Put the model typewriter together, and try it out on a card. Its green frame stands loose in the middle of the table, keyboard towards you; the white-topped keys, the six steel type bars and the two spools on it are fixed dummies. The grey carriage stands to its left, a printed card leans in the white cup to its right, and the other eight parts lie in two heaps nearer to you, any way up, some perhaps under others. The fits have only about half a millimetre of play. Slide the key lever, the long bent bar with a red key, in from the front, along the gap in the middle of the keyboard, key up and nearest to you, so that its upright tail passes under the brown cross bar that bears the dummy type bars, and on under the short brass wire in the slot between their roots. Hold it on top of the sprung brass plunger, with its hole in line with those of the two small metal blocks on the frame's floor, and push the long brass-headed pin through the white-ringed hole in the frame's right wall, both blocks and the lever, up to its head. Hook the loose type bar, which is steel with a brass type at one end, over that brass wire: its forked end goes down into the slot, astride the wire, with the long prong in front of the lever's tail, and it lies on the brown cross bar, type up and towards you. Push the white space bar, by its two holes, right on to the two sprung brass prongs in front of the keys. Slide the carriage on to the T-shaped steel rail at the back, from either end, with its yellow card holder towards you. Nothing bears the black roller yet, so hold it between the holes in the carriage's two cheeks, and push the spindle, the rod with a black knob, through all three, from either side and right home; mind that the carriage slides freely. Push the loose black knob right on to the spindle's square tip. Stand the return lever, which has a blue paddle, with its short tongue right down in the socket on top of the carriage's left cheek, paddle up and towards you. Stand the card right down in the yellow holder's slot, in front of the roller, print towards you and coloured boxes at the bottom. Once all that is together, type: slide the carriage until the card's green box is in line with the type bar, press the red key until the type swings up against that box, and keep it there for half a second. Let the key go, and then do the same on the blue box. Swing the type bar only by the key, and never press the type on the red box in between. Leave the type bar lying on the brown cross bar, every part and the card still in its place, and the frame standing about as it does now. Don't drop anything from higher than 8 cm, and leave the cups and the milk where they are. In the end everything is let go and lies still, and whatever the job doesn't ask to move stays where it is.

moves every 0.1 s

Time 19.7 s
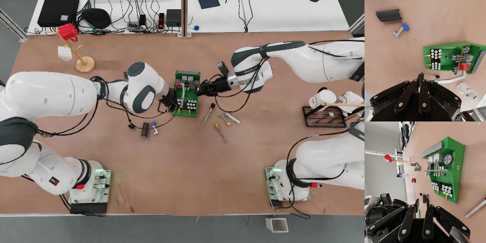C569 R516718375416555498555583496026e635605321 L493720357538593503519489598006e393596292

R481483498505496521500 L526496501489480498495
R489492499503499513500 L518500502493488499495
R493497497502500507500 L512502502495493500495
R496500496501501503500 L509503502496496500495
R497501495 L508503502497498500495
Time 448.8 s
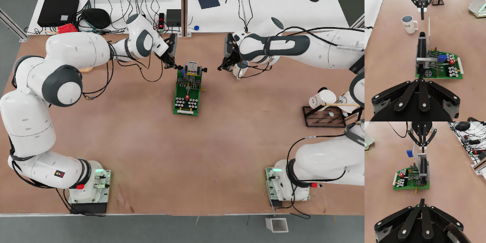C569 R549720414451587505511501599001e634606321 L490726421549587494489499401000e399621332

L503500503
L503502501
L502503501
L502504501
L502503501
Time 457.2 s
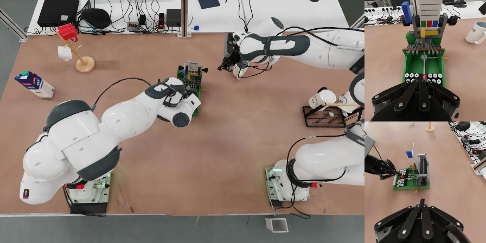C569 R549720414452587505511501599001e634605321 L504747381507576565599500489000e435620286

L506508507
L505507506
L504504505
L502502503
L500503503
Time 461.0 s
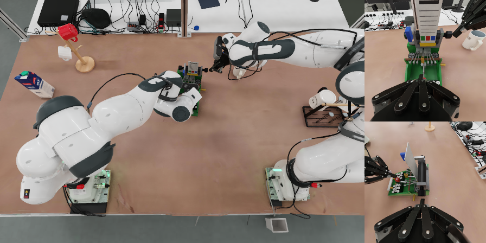C569 R538726416451587505511500599001e630611329 L505739385508575566599499488000e431617287

R502501497 L502502503
R501501498 L502502503
L502502503
L502502503
L503501503
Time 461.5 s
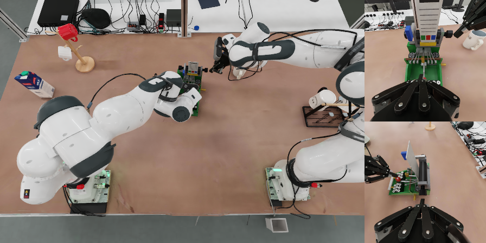C569 R538727416452587505511501599001e630611329 L505739385508575566599500488000e431617287

L503500503
L503499502
L502499502
hold
hold
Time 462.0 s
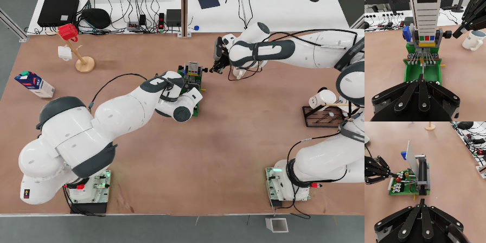C569 R539727416452587505511501599001e630611329 L506739386508574566599500488000e432618287

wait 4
R498499500
R496499500
R493499501
R490499502
R488500503
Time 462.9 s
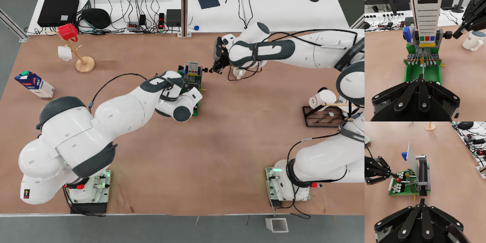C569 R538726415452587505512501599001e630611329 L506739386508574566599500488000e432618287

R485500504
R483500505
R483501506
R483503507
R483504508
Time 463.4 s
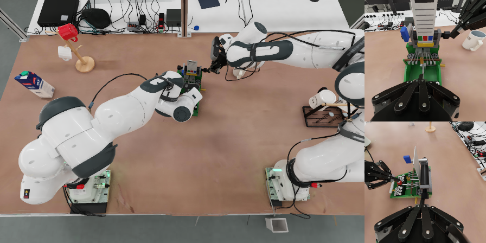C569 R534725414451587505512501599001e629611329 L506739386508574566599500488000e432618287

R486505509
R485506509
R485507510
R486507510
R486508510
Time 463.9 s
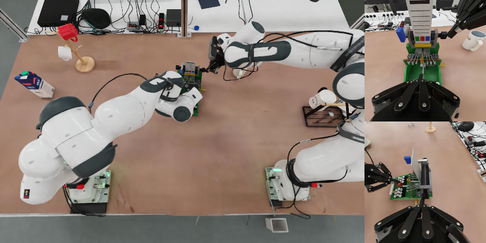C569 R532724414452587505512501599001e627611329 L506739386508574566599499488000e432618287

R486508510
R487509511
R487509511
R488509510
R488509510
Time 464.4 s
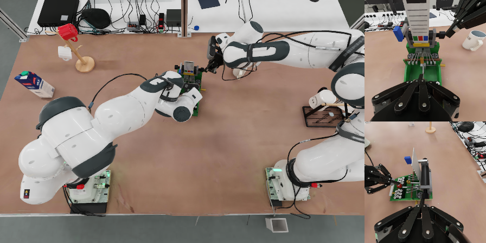C569 R530724414452587505512501599001e627612329 L506739386508574566599500488000e432618287

R489509510
R490509510
R491510510
R492510510
R492510510
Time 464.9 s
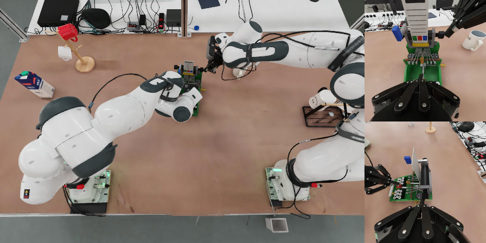C569 R529724415452588505512501599001e626613330 L506739386508574566599500488000e432618287

R492509508
R493507506
R496503504
R499500502
R501497500
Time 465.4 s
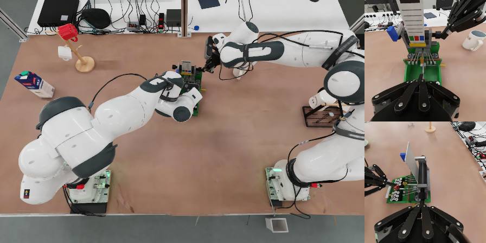C569 R527727417451587504511502599001e625615333 L506739386508574566599500488000e432618287

R502496499
R502496498
R502497498
R502497498
R502497498
R502497498
R502497498
R502498498
R502499497
R502501496
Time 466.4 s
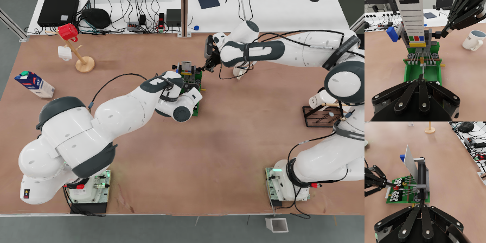C569 R527726418451587505511501599001e625615332 L506739386508574566599500488000e432618287

R502502496
R502502496
R502501497
R501500499
hold
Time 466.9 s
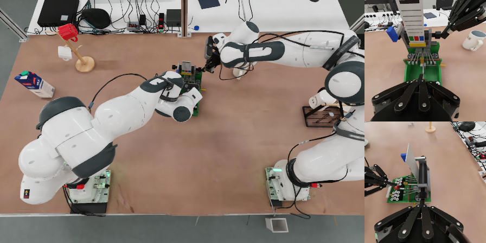C569 R527726417452587505511501599001e625615332 L506739386508574566599500488000e432618287

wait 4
L500501500
L500503499
L499507498
L499512498
L499515497
L500518496
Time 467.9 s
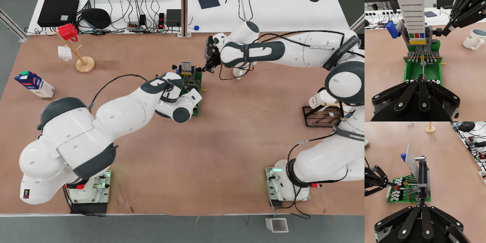C569 R527726417452587505511501599001e625615332 L505741385508575566599499489000e433619287

L500518496
L501517496
L501515498
L501514499
L501513500
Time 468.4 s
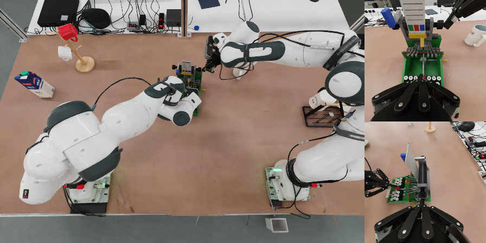C569 R528726417452587505512501599001e625615332 L505746383508575565599499489000e435621285

L501512501
L501511501
L501509502
L502507502
L502505503
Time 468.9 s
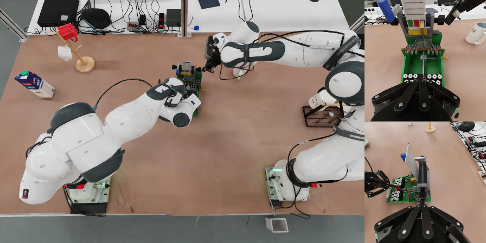C569 R528726417452587505512501599001e625615332 L505748382508575565599499490000e437622285

L502504503
L502504504
L502504504
L502503504
L503502503
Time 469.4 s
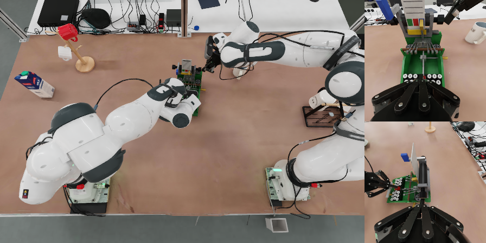C569 R528726417452587505511501599001e625615332 L505749382508575566599499488000e437623285

L502502503
L501503503
L500503503
L499503503
L499503502
L499503502
L499503502
L499503502
L499503502
L499503502
L499502502
R501500500 L499500503
L499497504
R507500499 L499493505
R513500498 L499489506
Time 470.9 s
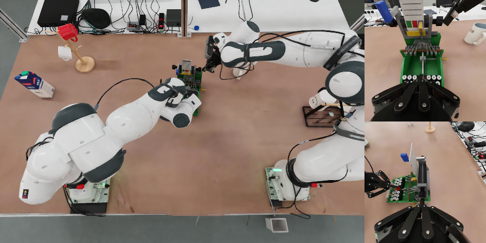C569 R528726417452587505512501599001e626614332 L506748383509574566599499488000e437623285

R523498496 L500484506
R531495494 L500481507
R535483493501499499540 L499478506
R536471492501498498540 L497476505
R532457490501498498540 L495473499
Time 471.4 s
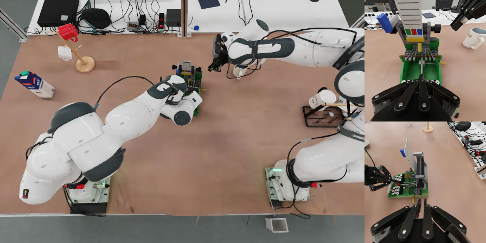C569 R537723418451587505513502599019e630611329 L507744386509573568599499488000e436622285

R527446488501498498540 L494470493
R522449488501498498536 L494464482497500501500
R518455489501498498524 L493460473497500501500
R513471490501498499512 L490452464496499501540
R509484491 L487446458496499502540
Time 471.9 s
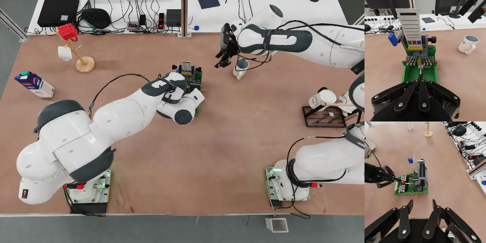C569 R543707417452588506513501599061e631604319 L509733384510571569599498488008e431616284

R506494493 L485443458495500502540
R504498494 L483443459495500502540
R503498495 L482454466494500502531
R503496496 L482465471494500502517
R503496497 L483480478494501502505
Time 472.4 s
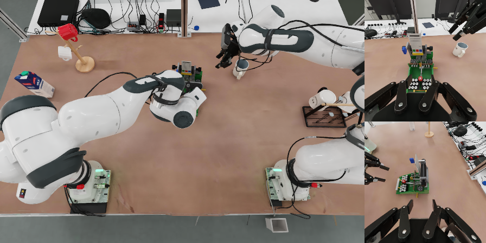C569 R544707415452587505512501599061e631603317 L508716375510571570599497489060e418606282

R503496498 L485491482495501502500
R502497498 L486496485495501503500
R502498499 L488497487496501503500
R501500499 L490496487496501503500
L491495487496501502500
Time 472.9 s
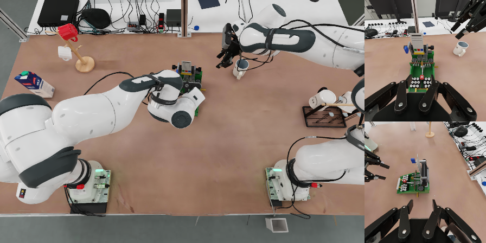C569 R545706415452588505511501599061e631602316 L506716374509572569599498489060e416604282

L492494488496500502500
L494494490497500501500
R500501502 L496494494
R500500502 L498497497
hold
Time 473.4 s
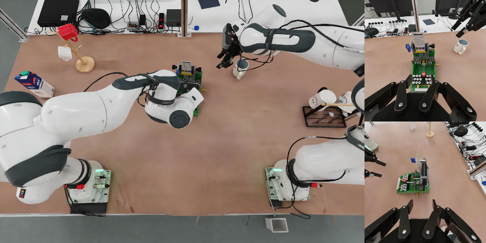C569 R545706415452588505511501599061e631602316 L504714371508574566599499488060e412602282

L501502501
L502502502
R498500501 L503502503
R498500501 L503502503
R498500501 L503501503
R498500501 L503501503
L503501503
L503501503
L503501503
L503501503
L503501503
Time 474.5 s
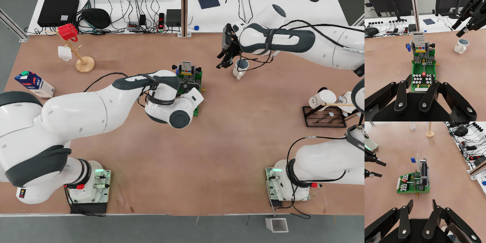C569 R545706414452588505511501599061e631602316 L504715371508574566599500488060e412602282

L502500502
hold
hold
hold
hold
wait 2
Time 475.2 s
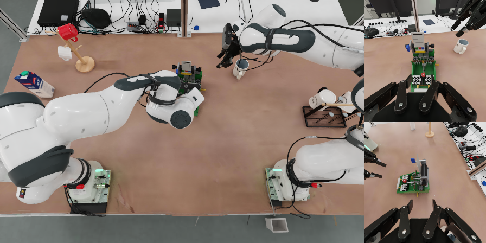C569 R545706415452588505511500599061e631603316 L505715371508574567599500488060e413602282

R506505504498504498468
R512510507496507496468
R528521514491518490468
R541532521486527485483
R554543528483536479500
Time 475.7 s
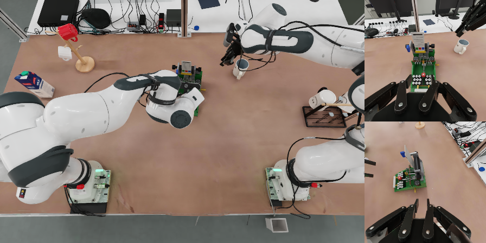C569 R554711418461592506529507595028e630604318 L505715372508574567599500488060e413602282

R562550533482542477500
R564553536484545476500
R564553537487546476500
R553545533491540478500
R543537528494533481500
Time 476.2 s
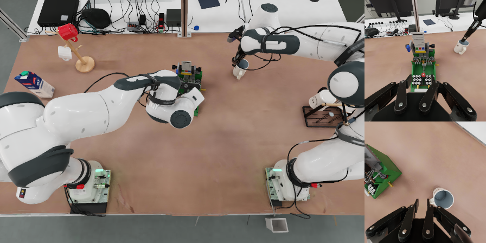C569 R577729429490599501575507565028e627611329 L505715372508574567599500489060e413602282

R527523520497522487500
R516512513498513491500
R510504508499507494500
R508500504500504495500
R507499503500503495500
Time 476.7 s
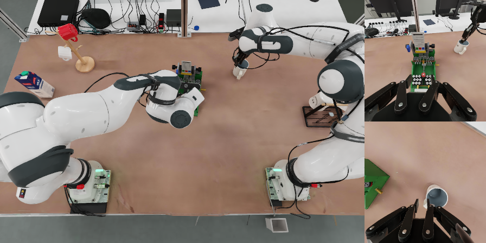C569 R581733433496600499584504554028e625616333 L505715372508574567599500489060e413602282

R507500502500503496500
R506501502500502496500
R506501502501502496500
R505501501501502496500
R502501501
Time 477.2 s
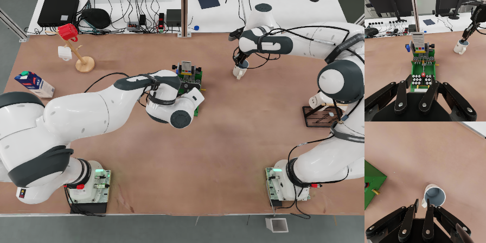C569 R582733434500600500585500553028e625616333 L505715372508574567599499489060e413602282

R500501500
hold
hold
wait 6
R500504500
R501507500
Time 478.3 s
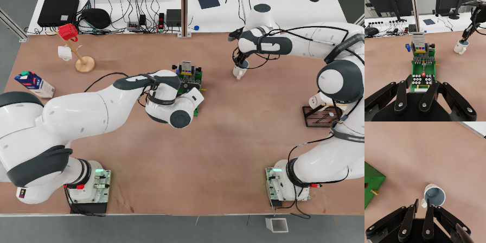C569 R582733434500600500585500552028e625616334 L505715371508574566599499489060e412602282

R501515501
R501521502
R501523503
R501524505501500501500
R501521505
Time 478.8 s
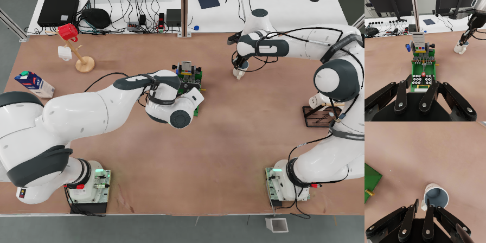C569 R583740433501600498585500553028e625619336 L505715371508574566599499489060e412602282

R501517506
R501511506
R500507506
R500503505
R500501505
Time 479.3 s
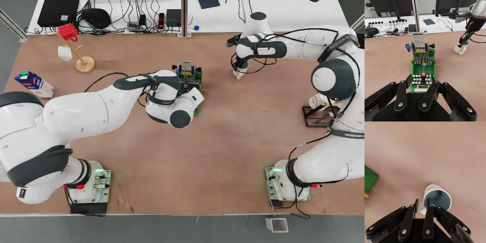C569 R583744433501600497585501553028e625621338 L505715371508574566599499489060e412602282

R500500505
R501500504
R501501504
R501501503
hold
hold
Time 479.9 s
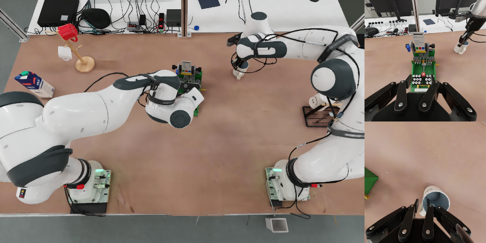C569 R583744435500600499585500552028e625621338 L505715371508574566599499489060e412602282

R500501498
R500501498
R501500498
R501500498
R501500498
R501499498
R501499498
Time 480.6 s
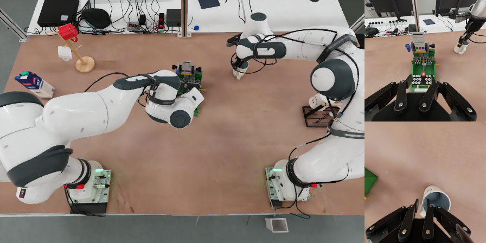C569 R583745434500600500585500553028e624621338 L505715371508574566599499489060e412602282

R501498499
R500498499
R500498499
R500498499
R500498499
R500498499
R500498499
R500498499
R500498499
R500498499
R500499499500500501472
R501499499500500501472
R500500499500500501472
R500500499499500501487
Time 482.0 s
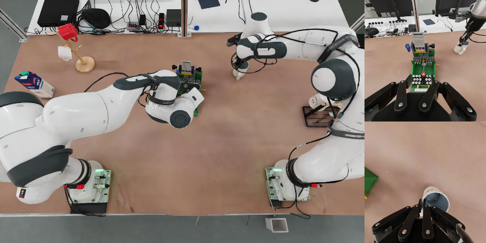C569 R583744434500600500585500553008e624620337 L505715371508574567599499488060e412602282

R500501499499500501493
R500501500499500501493
R500499500499500501493
R500498500
R500496498
R499493497
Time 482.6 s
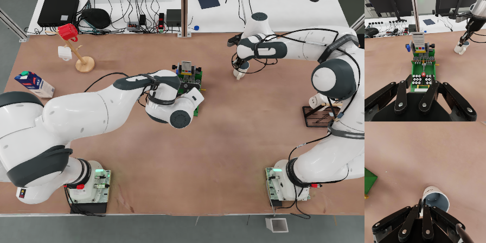C569 R584744434500600500585500552008e625620338 L505715371508574567599499488060e412602282

R500493493
R502493490
R501494489
R501496489
R501497490
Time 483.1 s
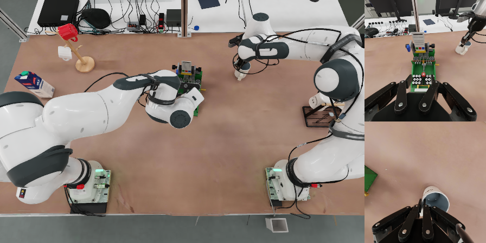C569 R585743432501600499585499552008e625618336 L505715371508574567599499488060e412602282

R499498492
R498500495
R497502497
R496502498
R496502499
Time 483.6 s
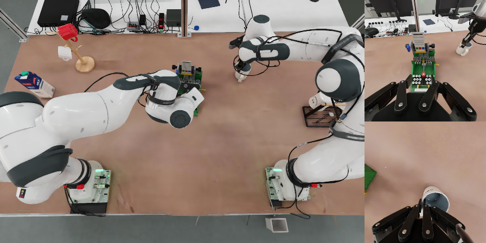C569 R586744430501600499585500552008e626618335 L505715371508574567599499488060e412602282

R496501500
R496501500
R496501500
R496501500
R496501500
R497501500
R497501500
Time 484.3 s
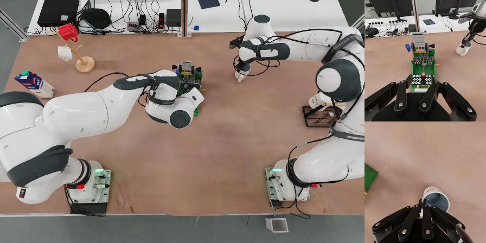C569 R585744430500600499585500553008e626618335 L505715371508574567599499488060e412602282

R498501499
R498501499
hold
hold
hold
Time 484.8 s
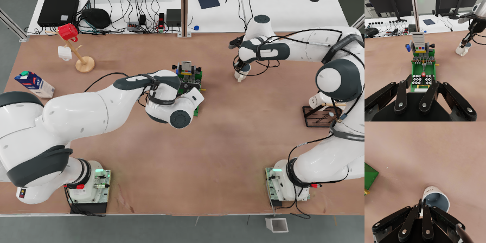C569 R585744430499600499585501553008e626618335 L505715371508574567599499488060e412602282

hold
hold
R500501500500500500523
R500501500500500500523
R500501500500500500523
R501500501501500499512
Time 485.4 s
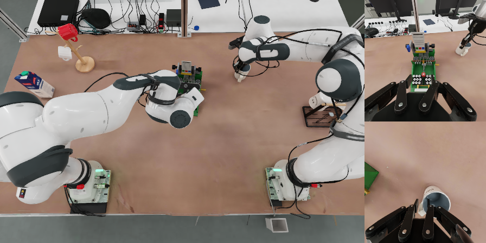C569 R585745429499600499585501553029e626618335 L505715371508574567599499488060e412602282

R501496503
R501493503
R501484502
R501474502
R501459502
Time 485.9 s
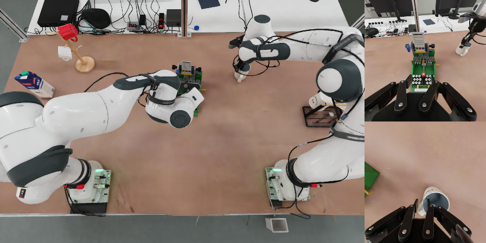C569 R584742430499600500585501553031e626616334 L505715371508574567599499488060e412602282

R502446500
R503440498
R503439498
R503451498
R503465498
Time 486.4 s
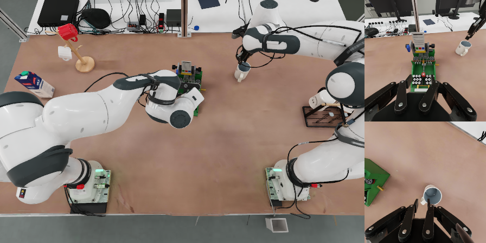C569 R584726431499600501585500553031e627611328 L505715371508574567599499488060e412602282

R502480499
R502490499
R502494500
R502495500
R502495500
R501495500
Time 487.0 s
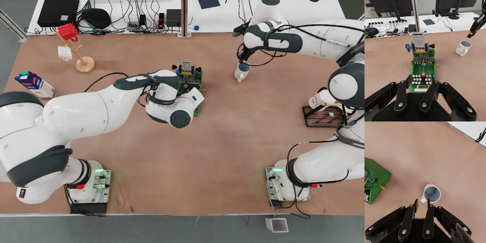C569 R585722430500600501585500553031e627609326 L505715371508574567599499488060e412602282

R501495501
R500496502
R500498502
hold
hold
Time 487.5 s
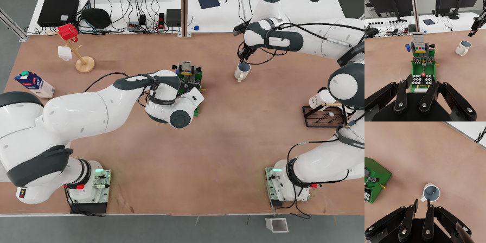C569 R585720430500600500585500553031e627610326 L505715371508574567599499488060e412602282

R499502501
R499502501
R499502501
R499502501
R499502501
R499502501
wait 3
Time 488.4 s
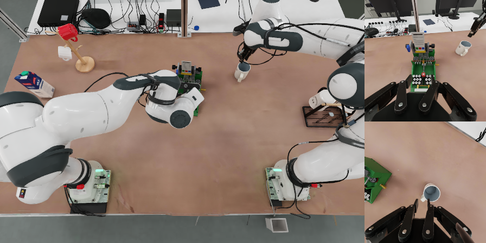C569 R585721430500600500585500553031e627610326 L505715371508574567599499488060e412602282

hold
hold
hold
hold
hold
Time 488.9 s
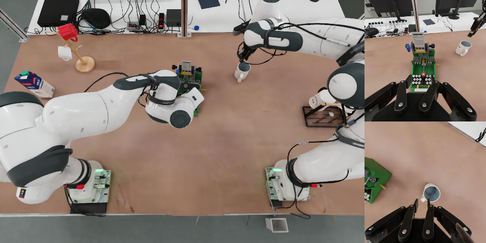C569 R585721430500600500585500553031e627610326 L505715371508574567599499488060e412602282

hold
hold
hold
hold
hold
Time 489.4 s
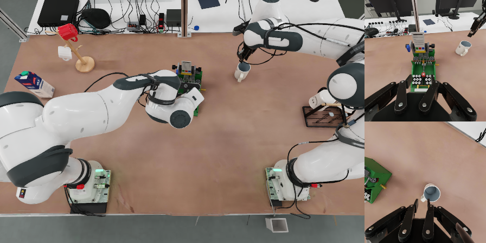C569 R585721430500600500585500553031e627610326 L505715371508574567599499488060e412602282

done
